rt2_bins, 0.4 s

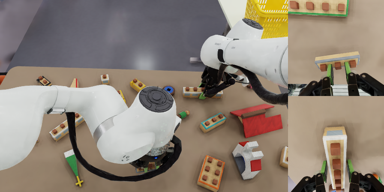R 648 -244 20, -1 27 -96, -100 0 1, 46. L 299 -40 69, 0 1 -100, 20 -98 -1, 27. Camera 12 -32 778, 62 3 -78, 4 -100 0

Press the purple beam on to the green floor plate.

0 128 124 143 128 128 128 122 136 167 128 127 128 100 105
